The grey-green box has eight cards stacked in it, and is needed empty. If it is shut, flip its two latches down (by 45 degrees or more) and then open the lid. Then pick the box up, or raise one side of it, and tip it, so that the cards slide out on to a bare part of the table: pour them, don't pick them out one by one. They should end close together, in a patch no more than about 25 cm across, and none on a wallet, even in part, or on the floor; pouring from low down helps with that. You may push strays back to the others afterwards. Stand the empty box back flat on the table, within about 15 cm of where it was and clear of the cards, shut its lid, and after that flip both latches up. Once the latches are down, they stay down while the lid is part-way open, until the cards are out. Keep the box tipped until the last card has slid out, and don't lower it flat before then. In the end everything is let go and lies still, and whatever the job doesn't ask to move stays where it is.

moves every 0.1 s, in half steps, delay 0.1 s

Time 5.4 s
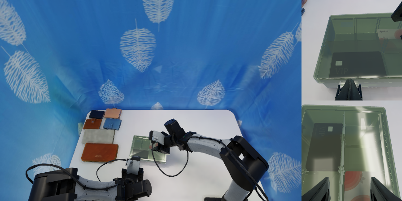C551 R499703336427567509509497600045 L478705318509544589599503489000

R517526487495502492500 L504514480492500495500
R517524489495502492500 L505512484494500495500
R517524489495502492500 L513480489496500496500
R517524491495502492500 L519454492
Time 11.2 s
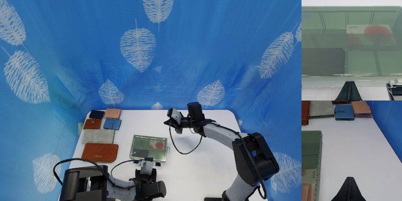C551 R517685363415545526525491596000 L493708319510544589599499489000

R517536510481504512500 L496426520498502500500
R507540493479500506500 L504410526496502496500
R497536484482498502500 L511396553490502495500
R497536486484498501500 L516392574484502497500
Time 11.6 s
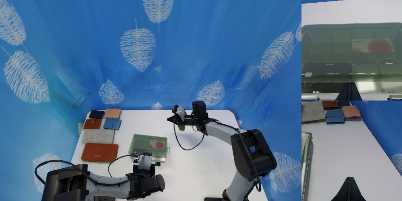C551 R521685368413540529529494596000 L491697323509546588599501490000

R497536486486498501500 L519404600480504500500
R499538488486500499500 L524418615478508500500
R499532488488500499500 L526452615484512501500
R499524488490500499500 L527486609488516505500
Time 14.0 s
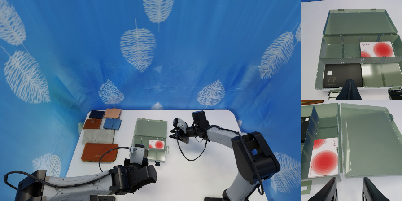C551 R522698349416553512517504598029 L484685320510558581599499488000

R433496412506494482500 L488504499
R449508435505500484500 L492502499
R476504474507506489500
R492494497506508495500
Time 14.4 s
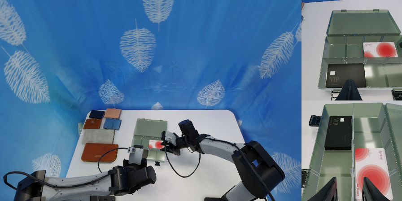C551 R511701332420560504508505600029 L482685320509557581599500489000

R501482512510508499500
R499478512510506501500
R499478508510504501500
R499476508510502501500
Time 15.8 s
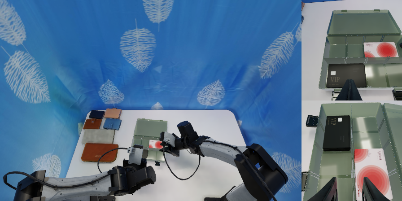C551 R510699332422562509512501599029 L482685320509557582599500489000

R461540513498498480500
R454554522496500474500
R468562519498502478500
R482556519499504486500
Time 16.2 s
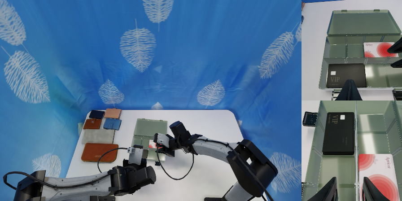C551 R504704332427568506509501600029 L482685320509557582599500489000

R493540515501504494500
R495526514
R497520508
R497520506494502495500
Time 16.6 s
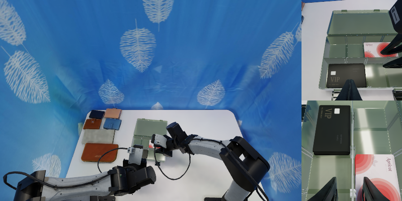C551 R503707333429570508509499600029 L482685320509557582599500489000

R498522504494502495500
R497520506496502496500
R498514504496502498471
R495504506498502500471
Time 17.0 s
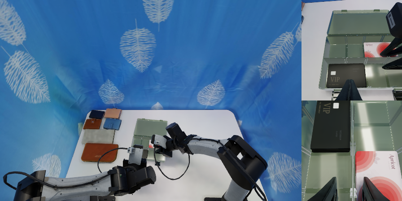C551 R503710333431572507510500599019 L482685320509557582599500489000

R495498506500500500491
R496498502
hold
hold
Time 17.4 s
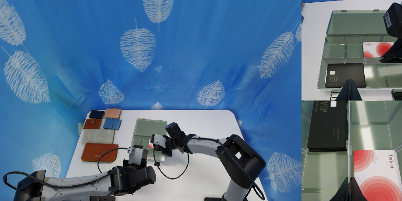C551 R503710334431572507511500599002 L482685320509557582599500489000

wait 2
R504480498
R508462499
R526432500501498494499
R542406504501496488499
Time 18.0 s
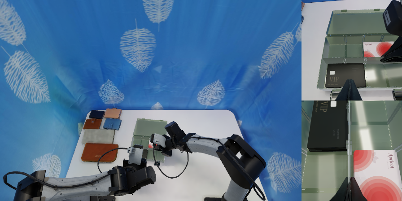C551 R503709333433574505510503599002 L482685320509557582599500489000

R571392516508494483499
R591386536516492479499
R591398542522490482499
R577416541525488488499
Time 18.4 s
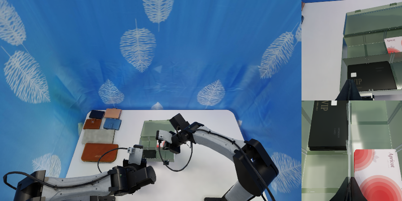C551 R516697331446584496510512599002 L482686320509557582599500489000

R546446528522488496499
R525464518518492500499
R509470513516494503499
R505468510514496505499
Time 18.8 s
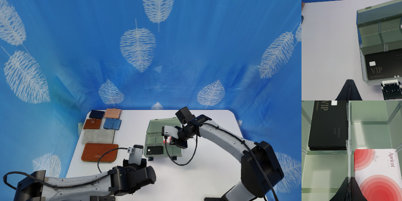C551 R523693335452588498507507600002 L482686320509557581599500489000

R503468510513496507499
R503468510511498507499
R503472508509498507499
R501480506508500505499
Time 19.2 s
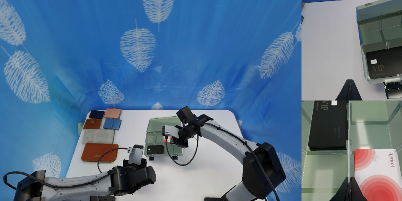C551 R524691335451587500506503600002 L482686320509557581599500489000

R498490502
hold
hold
hold
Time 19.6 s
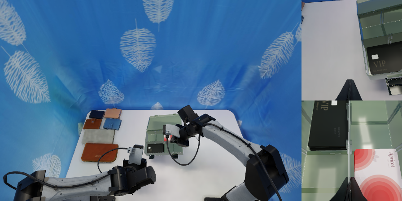C551 R524688336450587502506501600002 L482686320509557581599500489000

R528496502499498492499
R558490505497496484499
R603476515501492468499
R632468528506486458499
R650464535508478451499
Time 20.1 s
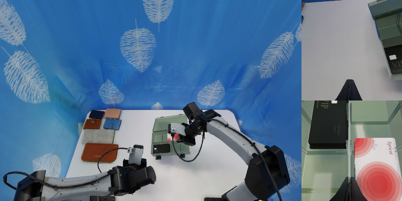C551 R535685336459591498506505600002 L482686320509557581599500489000

R655468540511474447499
R655478538507470440499
R657490536504468436499
R652498529502468434499
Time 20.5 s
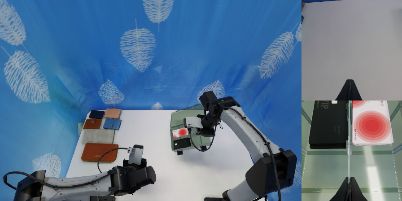C551 R558675341481598502498498600002 L482686320509557581599500489000

R646498527500470432499
R635498520500470432499
R627500517498472432499
R620504510498476432499
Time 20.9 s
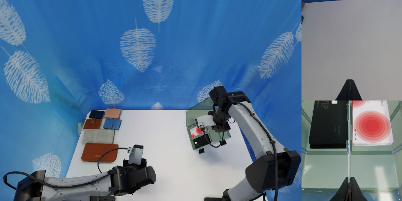C551 R578671345509599507484495599002 L482686320509557581599500489000

R616506504500478434499
R601512495500484436499
R588512480500488436499
R570512476501492438499
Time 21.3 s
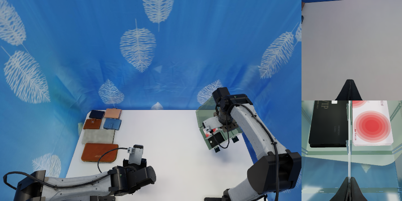C551 R591671348534593514474495596002 L482686320509557581599500489000

R561512473501496440499
R542510474501496442499
R530508475501498444499
R518502475503500448499
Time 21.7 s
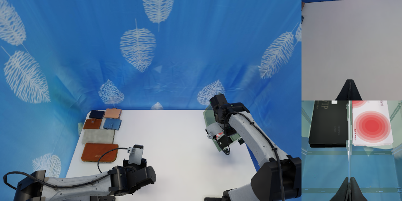C551 R597673346553583520469497595002 L482686320509557581599500489000

R512498479507502448499
R506494480510504451499
R504492480512504451499
R500494480512504451499
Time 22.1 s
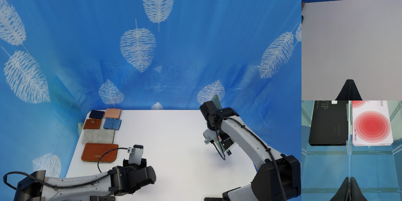C551 R595674344565572524466499594002 L482686320509557581599500489000

R498498480512506449499
R493502483513506447499
R491506487513504447499
R495498486520504452499
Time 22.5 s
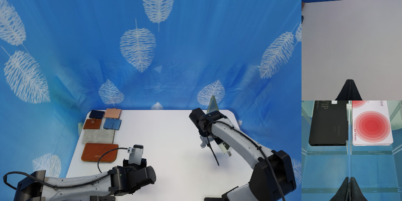C551 R591673341576560526467501594002 L482686320509557581599500489000

R497486484528502458499
R506470478537502469499
R512460473542500478499
R525460468545498490499
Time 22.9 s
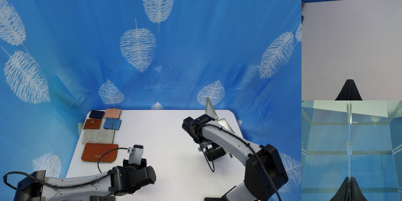C551 R589671337583548528470495595002 L482686320509557581599500489000

R533456467546496500499
R533462471540496501499
R530472473528494496499
R523486484515496489499
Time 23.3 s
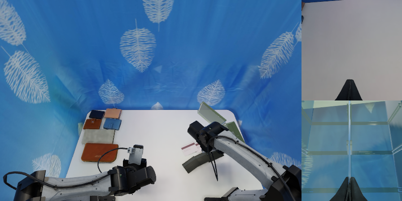C551 R592665331579548539473470592002 L482686320509557581599500489000

R519494492504496482499
R514498499498496480499
R512500501498498478499
R512498499498498478499
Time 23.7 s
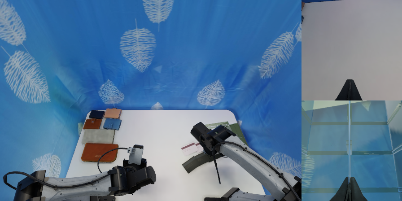C551 R593664329577548542474465590002 L482686320509557581599500489000

R512498499500498480499
R510498503500498482499
R506496503501498486499
R504498504501498490499
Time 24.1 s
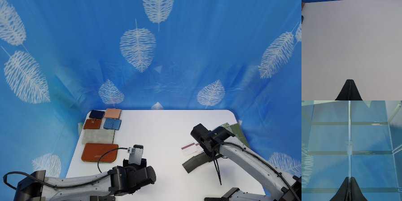C551 R595664329579544542471466590002 L482686320509557581599500489000

hold
hold
hold
hold
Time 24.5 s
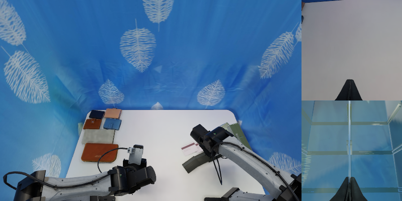C551 R595664329581541542470467589002 L482686320509557581599500489000

hold
R508502503495496510499
R519504508492494519499
R538502507483486537499
R552502505474480546499
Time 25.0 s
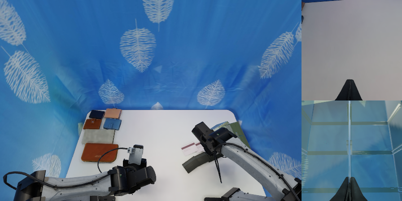C551 R596664332578545544472462588002 L482686320509557581599500489000

R534510507465470551499
R503522512461460555499
R464522523466456563499
R441504535482460573499
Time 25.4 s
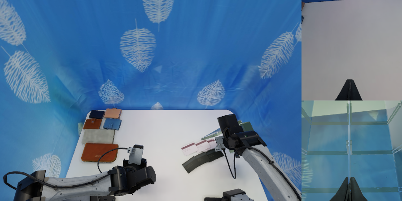C551 R606667331563568539477469592002 L482686320509557581599500489000

R407506534487466575499
R381514528489472577499
R356518522493480582499
R342516518495488584499
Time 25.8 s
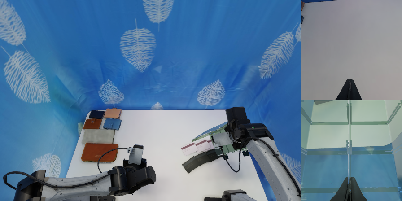C551 R596671334534587534475473593002 L482686320509557581599500489000

R326518515497494584499
R317520508493498582499
R309524505491502580499
R308534497487502579499
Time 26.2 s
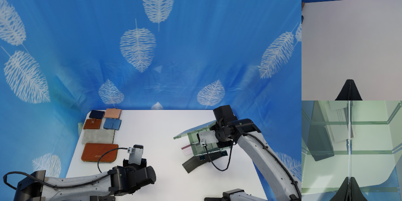C551 R573676336503595532480469593002 L482686320509557581599500489000

R311544486479504574499
R313550476474504572499
R316552474472502568499
R320554470468502565499
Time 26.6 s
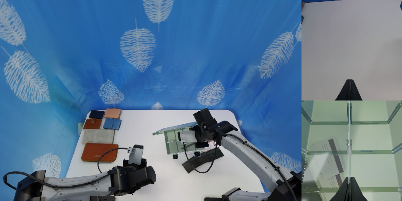C551 R545685339474592530488466593002 L482686320509557581599500489000

R330556465465500561499
R339556464463500559499
R363562462459500555499
R385566460455498550499
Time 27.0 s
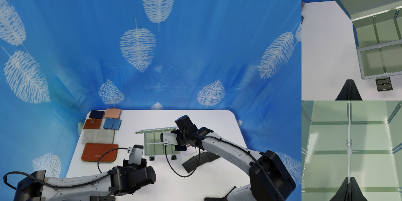C551 R519697338450584523497471596002 L482686320509557581599500489000

R417562459454498540499
R437558458455496532499
R461550460458494520499 L493490530500498500500
R477544462463492513499 L485482559500494500500
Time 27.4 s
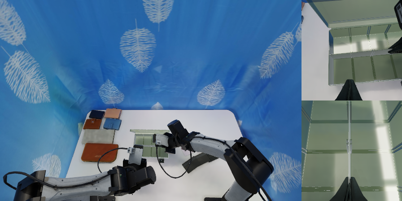C551 R507707337436576513504487599002 L482685320509557581599500489000

R489528469473492508499 L481474585498492502500
R492522475481492506499 L482472593497496506500
R494516475486492505540 L499470582
R494512475486490505540 L514472569498506504500
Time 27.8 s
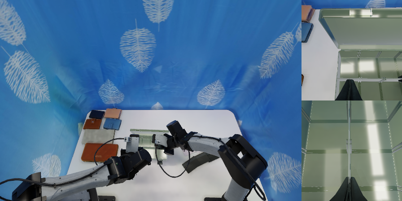C551 R506710336434574507505495600010 L477683333503557582600499497000

R494502477488490505526 L519480558498508504500
R492494479489492507500 L521480556498508500500
R490476475499492510500 L519482540500506500500
R491456469507492511500 L518484524500506498500
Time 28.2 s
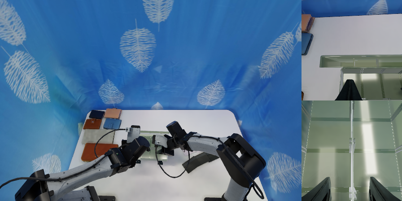C551 R506711335434575505504497600043 L477681341502559581600501496000

R502436456521492512500 L517486516
R510416457533492511500 L513484515
R549422468523494512500 L513484515
R586442481507494511500 L513484515
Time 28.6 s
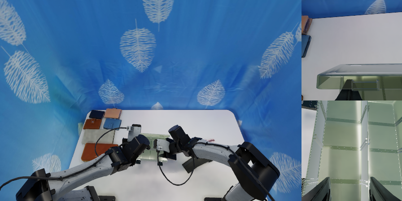C551 R509705329434574511503487599043 L478681342504559581600502494000

R598468486493492509500 L521498486504500496500
R583474489491488513500 L526514458506500497500
R535470485496484518500 L540534429512498499500
R503466484502482520500 L542556413514494499500
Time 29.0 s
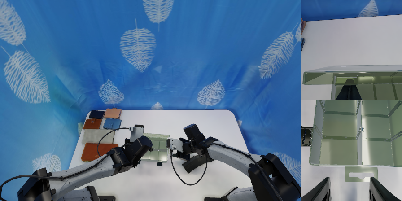C551 R526704328437577511507491599043 L483680340508557582600500491000

R487466485502484520500 L538578415516488501500
R487470485500488518500 L531582426520484500500
R489472487499490516500 L511584445520484496500
R489472487499492516500 L490586457520484496500
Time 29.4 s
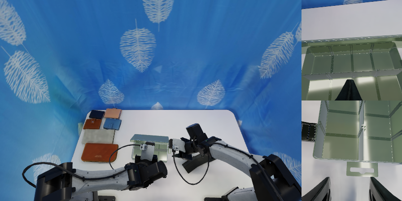C551 R527703328435576510503490599043 L495692325509552585599502488000

R489474489499492514500 L473580468516486497500
R489482491499494512500 L470574473514488499500
R493490493497496508500 L470558471508492499500
R496496496 L473546466506494501500
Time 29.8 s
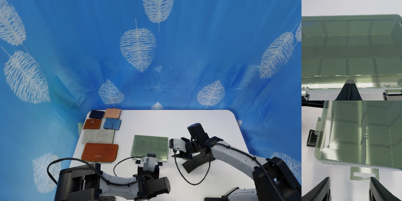C551 R526700326431572508500490599043 L496705320507548588600501492000

R469496513496502502500 L483536444506494501500
R441494527494504499500 L488532425508494501500
R395490553488508499500 L533528439509492489500
R363486574484512499500 L576524462510490477500
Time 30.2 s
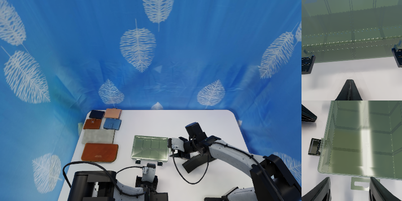C551 R520699327429570505499492600043 L494712310503548587599510490000

R384504568484516497500 L568508500510492479500
R417524551488516497500 L544494520507494487500
R461550529490514495500 L515494517
R482562519494510495500 L501498512
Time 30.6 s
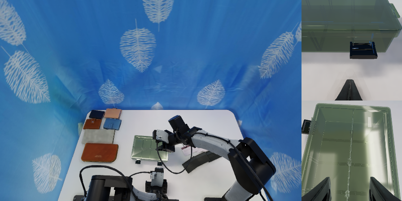C551 R504699335428570502502499600043 L505713308506545589600499494000

R491548511497508494500 L494502503503500506500
R498540502495506492500 L494502501
R500534500495506492500 L494502501
R500532500497506492500 L494504503
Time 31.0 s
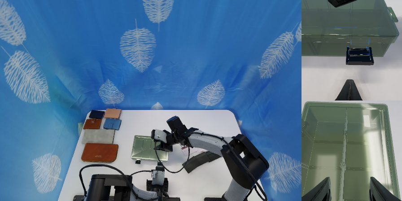C551 R502702337428569503503499600043 L506713309505545589600499495000

R500532500497504492500 L494502501
R500532498497504492500 L494500501
R500526498497504492500 L496498502
R502526498497504492500 L498498502
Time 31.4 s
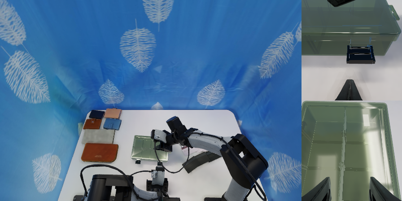C551 R502703337428569504505500600043 L506713309505545589600500495000

R504524498497502492500
R502524496499500492500
R502522496499500494500
R502524496499500494500
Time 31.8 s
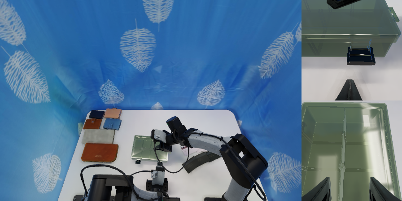C551 R502703337427569504505500600043 L506713309505544590600500495000

R504524496499500492500
R504524496497500492500
R504524496497502492500
R504522496497502492500
R504522496499500492500
R504522496499500492500
R504522496499500492500 L503500512500502500500
R504522496499502492500 L508500527502504500500
